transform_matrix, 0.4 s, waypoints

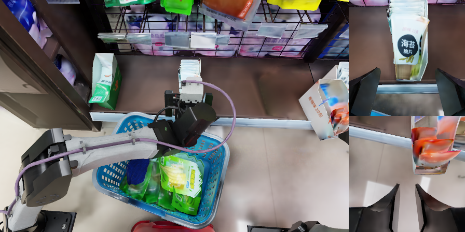R 300 -549 127, 70 22 -68, 24 -97 -6, 24. L 397 -71 127, 96 -1 -27, -1 -100 -2, 85. Camera 37 -68 710, 46 6 -89, 7 -100 -3
right matrix: 0.676 0.241 0.697 0.300 0.121 -0.969 0.217 -0.549 0.727 -0.063 -0.684 0.127; gripper: 0.024
left matrix: 0.271 -0.013 0.963 0.397 -0.022 -1.000 -0.007 -0.071 0.962 -0.019 -0.271 0.127; gripper: 0.085

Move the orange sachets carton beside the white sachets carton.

right matrix: 0.626 0.301 0.720 0.321 0.143 -0.951 0.273 -0.561 0.767 -0.068 -0.638 0.116
left matrix: 0.270 -0.013 0.963 0.397 -0.018 -1.000 -0.008 -0.071 0.963 -0.015 -0.270 0.128
